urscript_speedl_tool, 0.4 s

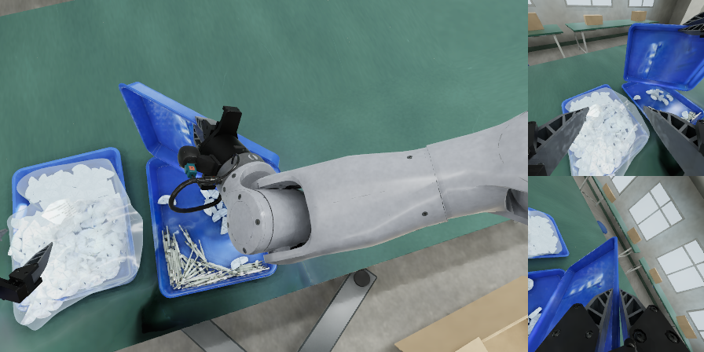R -110 558 348, -48 34 81, 35 -77 53, 6. L -383 619 158, 23 57 79, 96 -2 -26, 83. Camera 858, 0 91 41, 100 0 0

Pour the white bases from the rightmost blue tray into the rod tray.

speedl(in_tool([-0.233, 0.106, 0.024, 0.23, -0.30, 0.89]), a=5) # right
rq_move(255) # right
speedl(in_tool([0.000, 0.000, 0.000, 0.00, 0.00, 0.00]), a=5) # left
rq_move(0) # left
